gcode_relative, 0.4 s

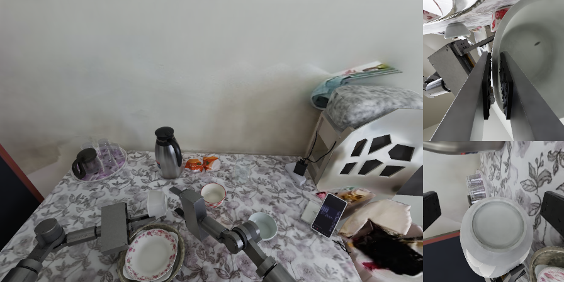R 557 144 116, 69 66 -31, -29 -14 -95, 94. L 497 230 90, 35 -94 -6, 93 34 15, 7. Base. Camera 56 1 798, 80 0 -61, 0 -100 0

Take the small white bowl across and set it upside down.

T1 G91 G1 X2.3 Y4.7 Z1.0 A0.5 B0.1 C-0.7 S93.8
T2 G91 G1 X-0.5 Y-2.2 Z-0.3 A-1.4 B0.2 C0.0 S0.0
